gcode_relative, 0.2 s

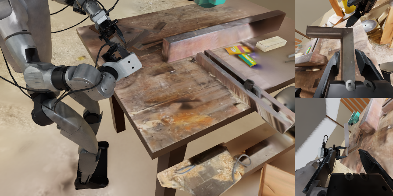R 304 -165 135, 42 91 4, 49 -19 -85, 57. L 290 -67 110, 49 -75 -44, -85 -29 -44, 33. Camera 296 -749 497, 10 71 -70, 99 -13 1

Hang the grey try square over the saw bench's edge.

T1 G91 G1 X0.1 Y0.3 Z0.3 A0.0 B0.0 C0.0 S56.1
T2 G91 G1 X-0.1 Y0.5 Z0.1 A-0.1 B-0.1 C0.0 S0.0
